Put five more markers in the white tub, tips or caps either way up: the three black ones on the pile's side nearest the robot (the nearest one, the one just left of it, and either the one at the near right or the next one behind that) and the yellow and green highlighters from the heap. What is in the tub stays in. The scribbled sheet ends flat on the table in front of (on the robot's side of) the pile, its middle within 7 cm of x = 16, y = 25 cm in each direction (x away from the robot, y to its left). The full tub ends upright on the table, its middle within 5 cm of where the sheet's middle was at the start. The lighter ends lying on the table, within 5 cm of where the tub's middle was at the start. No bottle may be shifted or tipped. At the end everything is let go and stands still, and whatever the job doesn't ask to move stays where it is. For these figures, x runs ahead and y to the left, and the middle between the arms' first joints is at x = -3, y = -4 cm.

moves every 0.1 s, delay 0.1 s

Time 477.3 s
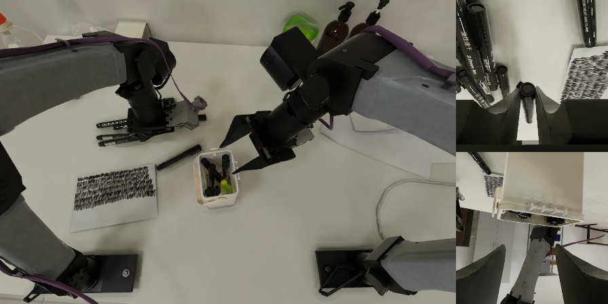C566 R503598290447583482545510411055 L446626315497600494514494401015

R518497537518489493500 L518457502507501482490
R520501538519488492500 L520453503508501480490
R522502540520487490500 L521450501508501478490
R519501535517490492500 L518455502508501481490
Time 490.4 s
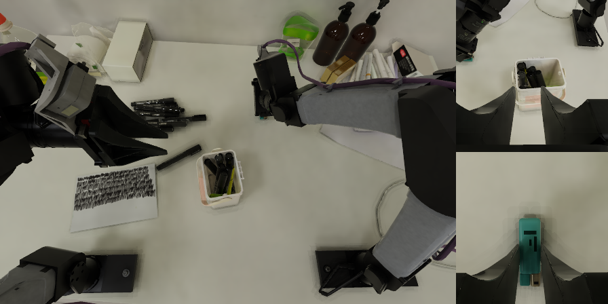C566 R526637349493570571599498512022 L475578289599515506507495400027

R494499502502501501524
R494499502502501501524
R494498503502501501520
R493498503
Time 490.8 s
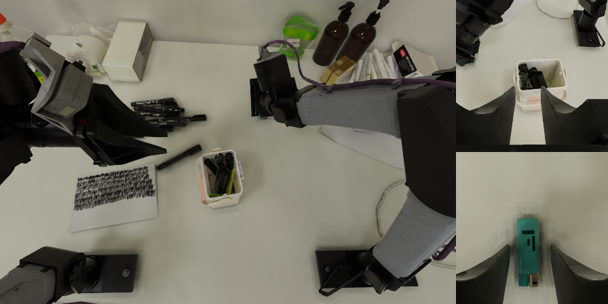C566 R527637349494570571599498510044 L475578289599514506506496400027

R493498503
R494498503
R496498503
R497498503
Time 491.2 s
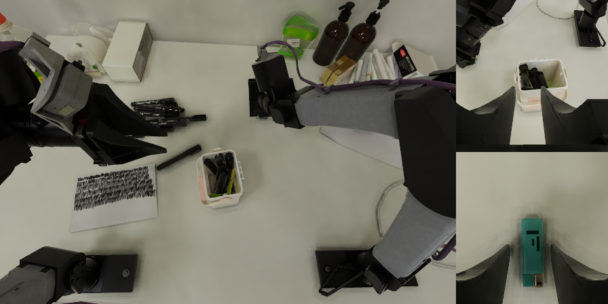C566 R526637349494569572599498510045 L475577289599514506506497400027

R498498503
R497490505
R497482508
R500469502
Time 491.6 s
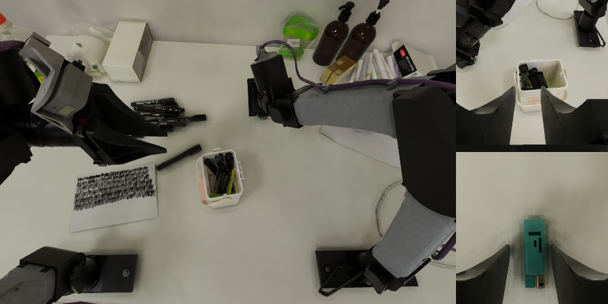C566 R525637349494570571599498511045 L475577289599514506507496400027

R502458498503500501500
R501457500505500502500
R500449501507500504500
R502447502508501504500
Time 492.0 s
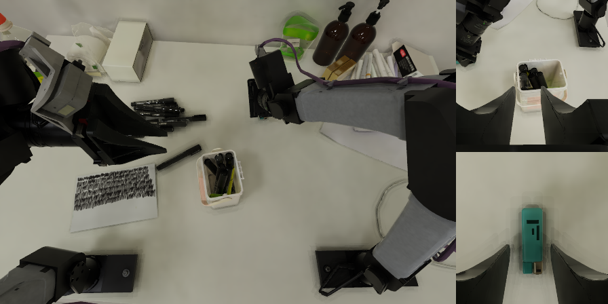C566 R526635346496574567599496511045 L475577289599514506507496400027

R502447502508501504500
R501449503509501504500
R501454503508501504500
R502457503508501504500
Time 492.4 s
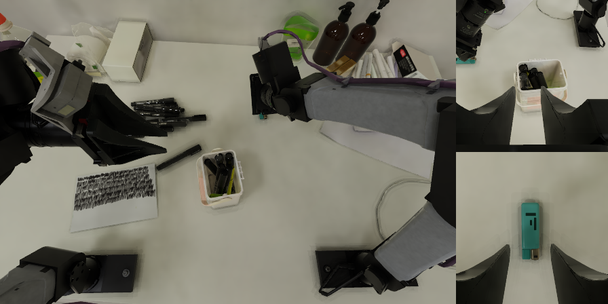C566 R527629344495574568599496512045 L475577289599514506507496400027

R502458503507501504500
R503459503507501504500
R502460504507501504500
R501459505508501504500
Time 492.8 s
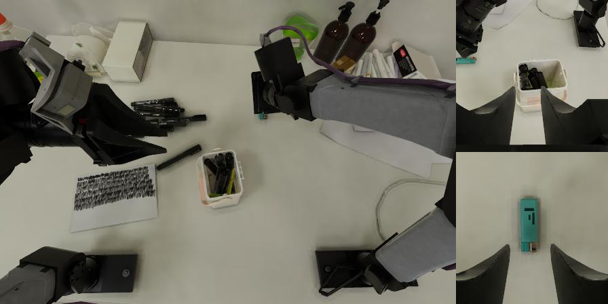C566 R527626343495574567599496512045 L475577289599514506507496400027

R501461506508501504500
R500462507508501504500
R500464507508501504500
R500465507508501504500
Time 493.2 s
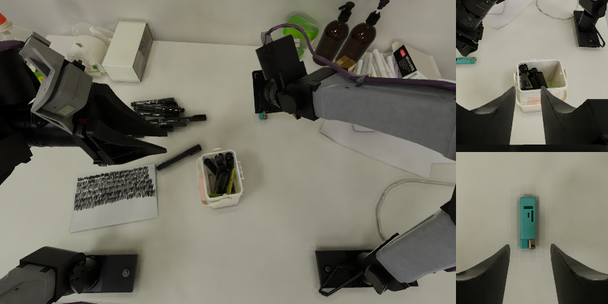C566 R528625342495574567599496512045 L475577289599514506507496400027

R500465508508501504500
R500465508508501504500
R500469507507501504500
R501478506505501502500
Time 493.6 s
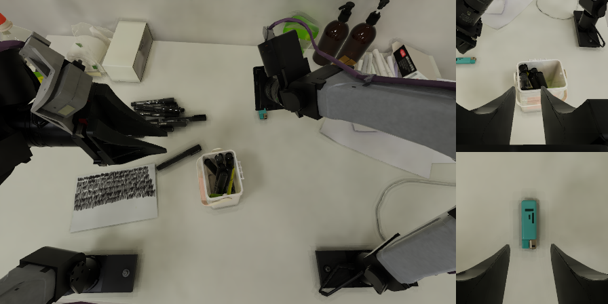C566 R527620343493571570599498512045 L475577289599514506507496400027

R502491503
R503499501
R504502500
R503501501
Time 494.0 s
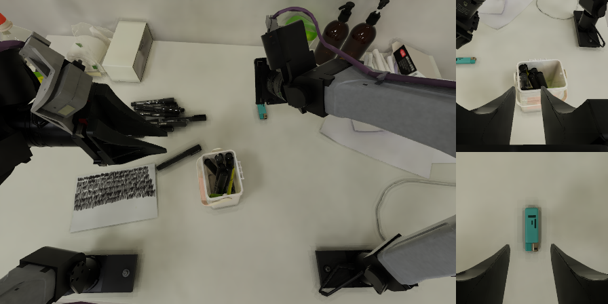C566 R527615344492569572599499512045 L475577289599514506507496400027

R502501501
hold
hold
hold
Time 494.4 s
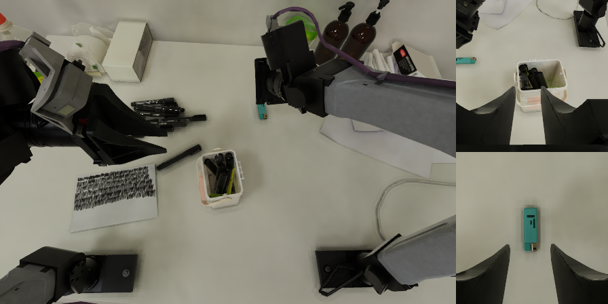C566 R527615344493569572599499511045 L475577289599514506507496400027

L498507503498498505511
L497514507497495509511
L495519515499492515506
L493520522503490519500
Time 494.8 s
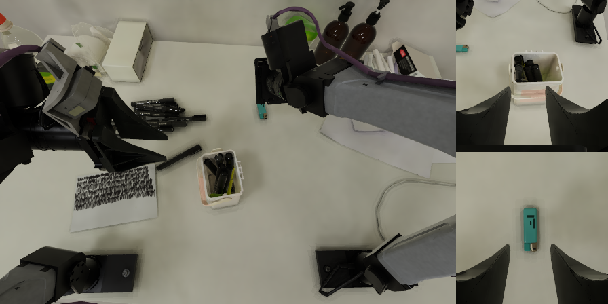C566 R527615344493569572599498511045 L474582288598520507510488401038

L493523524503490521500
L491525525503489523500
R500502499 L490526524501489524500
L490526524500488524500
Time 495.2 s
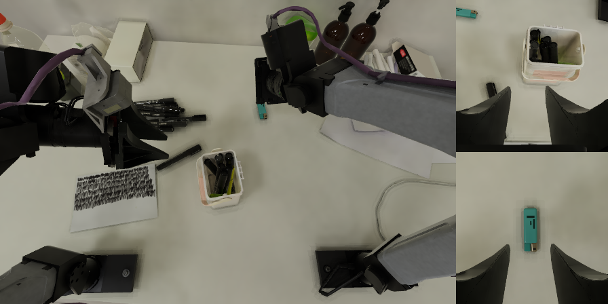C566 R527615344493569572599498511045 L472590293590541515522487403038

L489527525500488524500
L488528524499487524500
L488531523497487524500
L488533523497486524500
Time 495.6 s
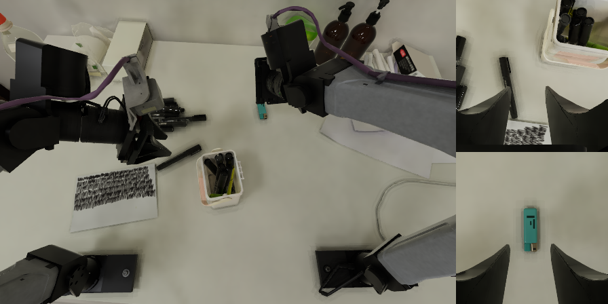C566 R527615344493569572599498511045 L470601298576561522533492406038

R501502500 L489537521497487521500
L491537519498489518500
L492534516499490514500
L493526508498493510500
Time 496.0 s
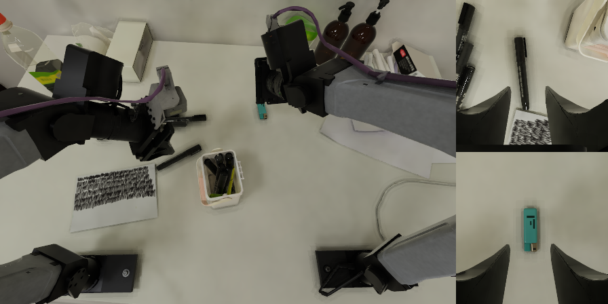C566 R527615344493569572599498511045 L468612304560575527544497410038

L494525502498495507500
L497525499498497505500
L498526497497498504500
L498524496496499503500
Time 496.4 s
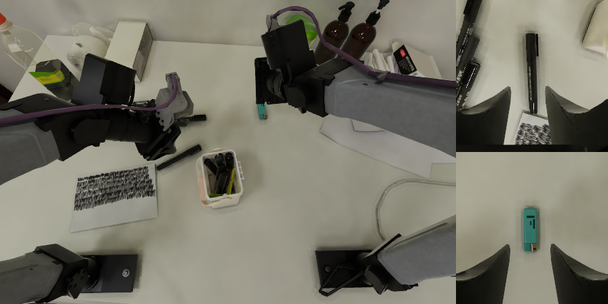C566 R527615344493569572599498511045 L467618307554578530548500412038

L499520497497499503500
L499517497498499502500
L499516496498499502500
L499516496497499502500
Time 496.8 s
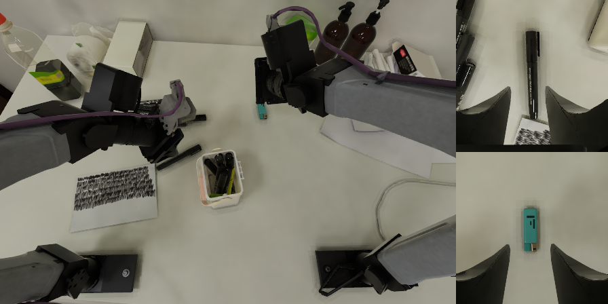C566 R527615344493569572599498511045 L467623307553579530549500413038

L499516496497499502500
L499515496497500502500
L499512495498500502500
L499509496
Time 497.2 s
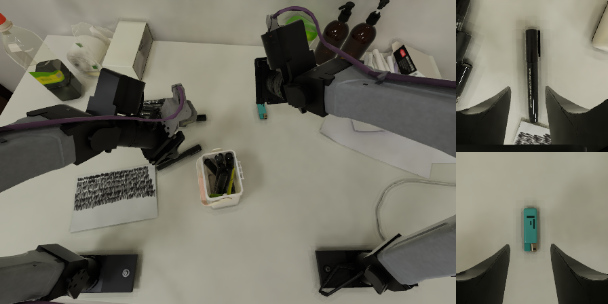C566 R527615344493569572599498511045 L467626307553580530549500413038

L500507496
L500506496
L499506496
L499506496
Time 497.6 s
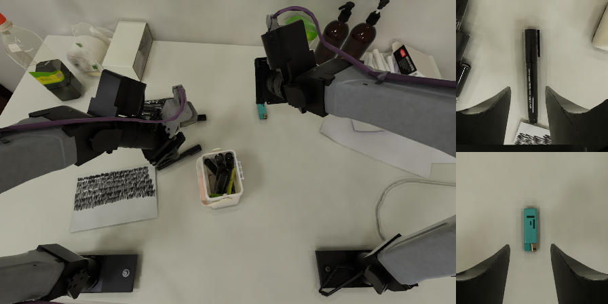C566 R527615344493569572599498511045 L467626307553580529549500413038

L499506497
L500504498
L500502499
hold
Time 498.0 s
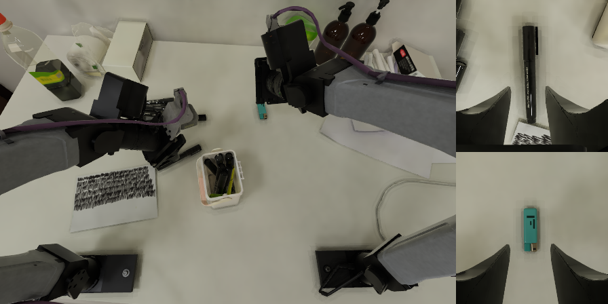C566 R527615344493569572599498511045 L467627306552581529549500413038

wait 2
L503508501
L505515502499499500500
L505520500
L503521499
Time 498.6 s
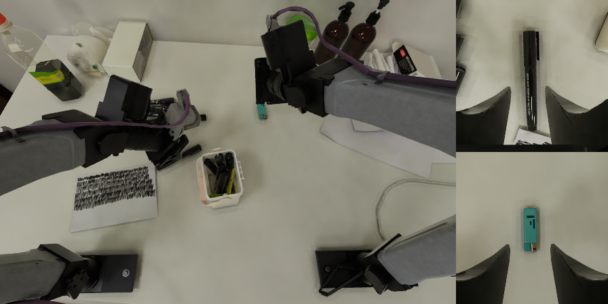C566 R527615344493569572599498511045 L468630307552580529549500413038

L502519499
L501518500
L500512499
L500507499
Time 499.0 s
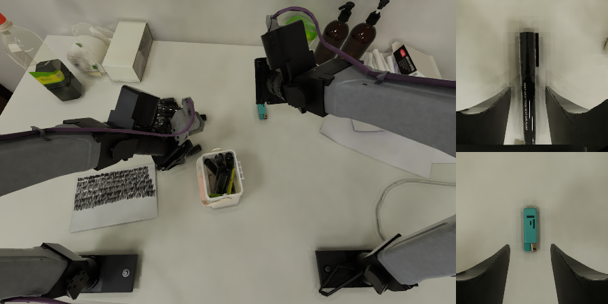C566 R527615344493569572599498511045 L469637307551581529550499413038

L500502499500499500463
L500502499500499500463
L499502498500500501483
L498502498499500501486
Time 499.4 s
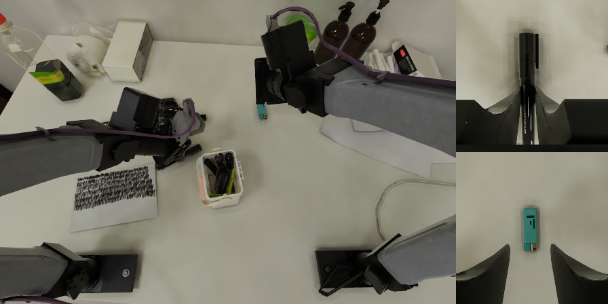C566 R527616344493569572599498511045 L470637307552580529550499414015

L499502498500500501486
L499502498500500501486
L499502498
L498502498
L498502498
L498502498
L500495501
L502487503
L499481506499504500490
L497474512501508499490
L497473520504515498490
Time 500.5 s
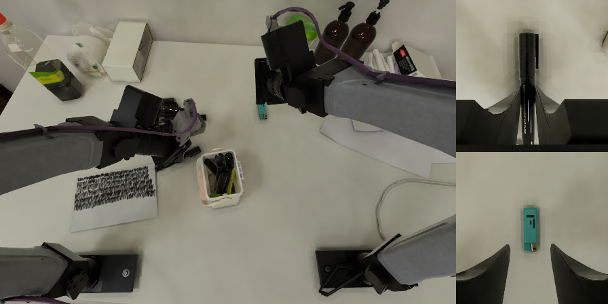C566 R527616344493569572599498511045 L469637305549583525549497413015

L498472529506520495490
L502476535507525494490
L502482534507528493490
L503485533508530492490
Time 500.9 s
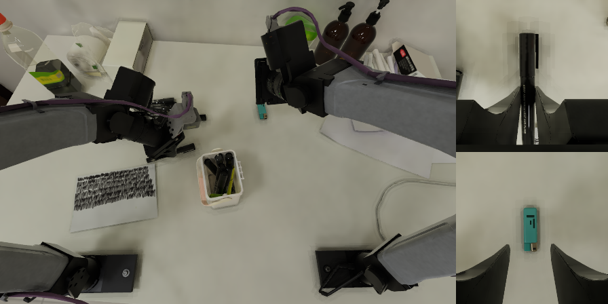C566 R527616344493569572599498511045 L465634309550585513535494407015

L503485534508530492490
L504488534509528491490
L505491534510526491490
L505497528509520491490
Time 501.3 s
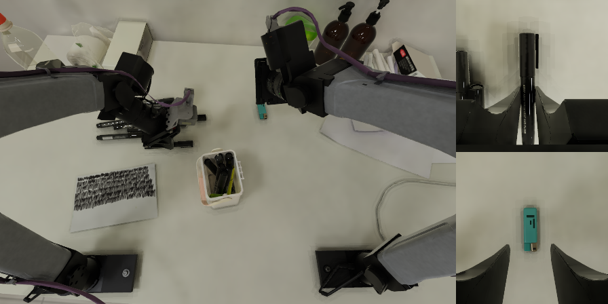C566 R527616344493569572599498511045 L463635314553585498510491401015

L506502524509515492490
L506502518507510492490
L505503515506506494490
L504502513504503495490
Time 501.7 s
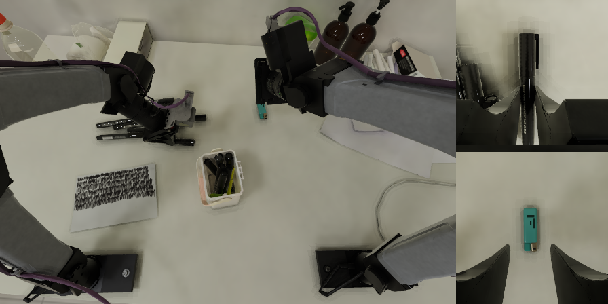C566 R527616344493569572599498511045 L464637318556582494496495400015

L502501511503502497490
L501501509502502497514
L501501509502501497510
L501501509502501497508
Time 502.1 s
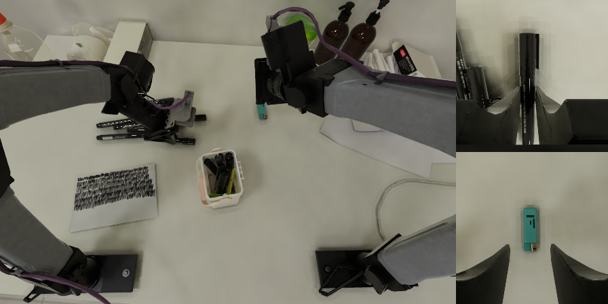C566 R527616344493569572599498511045 L464637318557582494495497400020

L500500500500500500500
L500500500
hold
hold
L499500501500500500475
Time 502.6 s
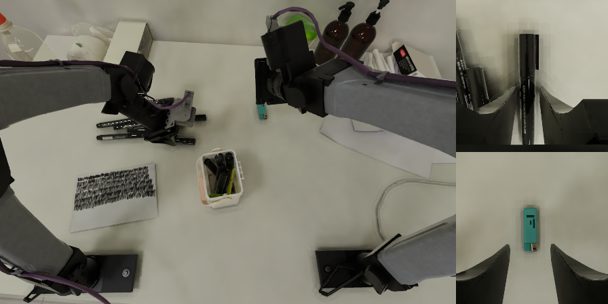C566 R527616344493569572599498511045 L464637318558582494495497400025

L499500500500500500475
L500500500500500500486
L500500500500500500486
L500500500500500500486
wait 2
L500498502
L500496504
L500494507
L501494510
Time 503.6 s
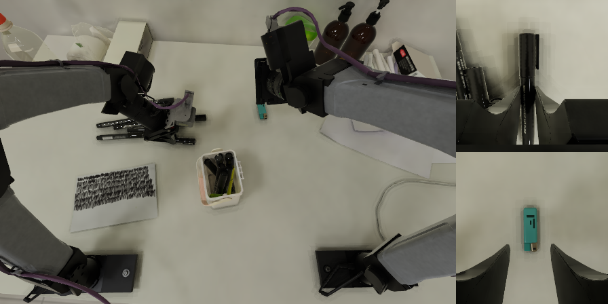C566 R527616344493569572599498511045 L464637318557582494495496400015

L502494515
L502496516503500498490
L502497514503500498490
L502497513503500498490
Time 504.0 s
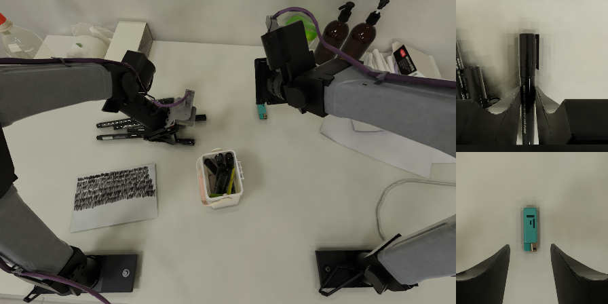C566 R527616344493569572599498511045 L464637318556582492495494400015

L503497512503500498490
L503497512503500498490
L502497512503500498490
L502497512503500498490
L502497509
L502497506
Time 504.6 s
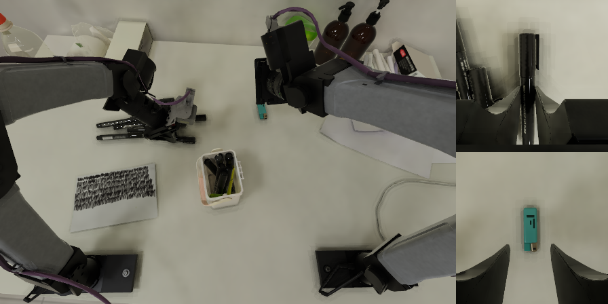C566 R527616344493569572599498511045 L464637320557582493495495400015

L501497504
L501497504
L501497503
L501498502
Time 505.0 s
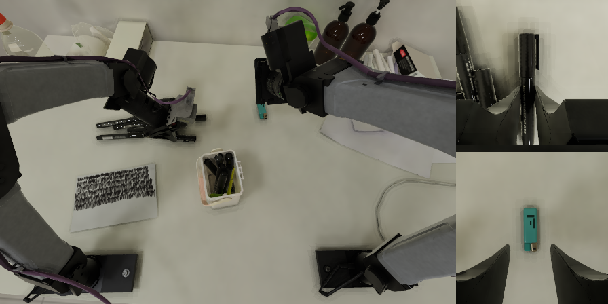C566 R527616344493569572599498511045 L464637321557582493494496400015

L501498501
L501498501
L500498500
L501498500
L501498500
L501498500
L501498500
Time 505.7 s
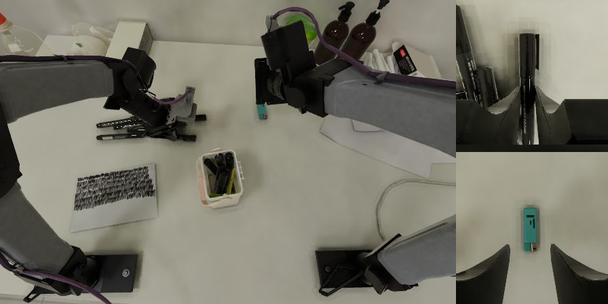C566 R527616344493569572599498511045 L464637321557582494494496400015

L501498500
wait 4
L500499500500500500514
L500499500500500500510
L500499500500500500508
